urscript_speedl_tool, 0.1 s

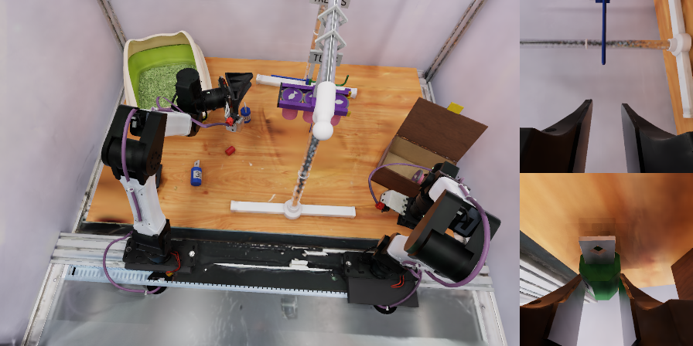R 498 901 286, 16 99 -6, 37 -1 93, 31. L -25 706 662, 95 4 31, -4 100 0, 31. Camera 921, 1 89 46, 100 -1 0

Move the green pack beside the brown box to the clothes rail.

speedl(in_tool([0.008, -0.049, -0.047, 0.17, 0.14, 0.10]), a=5) # right
rq_move(208) # right
speedl(in_tool([0.000, 0.000, 0.000, 0.00, 0.00, 0.00]), a=5) # left
rq_move(162) # left
